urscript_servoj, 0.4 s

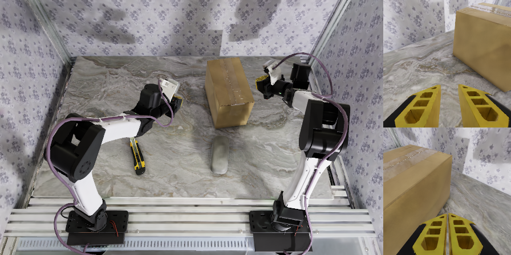R joints -10 114 71 5 -44 -28, 515 -273 130, 68 59 -44, 66 -75 0, 0. L joints -31 103 54 22 2 1, 434 54 130, 76 -46 -46, -52 -85 0, 23. Camera -164 -9 923, 51 0 -86, 0 -100 0
servoj([-0.1701, 1.9878, 1.2478, 0.0832, -0.7712, -0.4939]) # right
rq_move(255) # right
servoj([-0.5392, 1.7957, 0.9474, 0.3762, 0.0408, 0.0195]) # left
rq_move(191) # left

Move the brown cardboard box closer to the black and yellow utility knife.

servoj([-0.1625, 2.0012, 1.2701, 0.0646, -0.8130, -0.5052]) # right
servoj([-0.6175, 1.9875, 1.2210, 0.3045, 0.1631, 0.0802]) # left
rq_move(255) # left
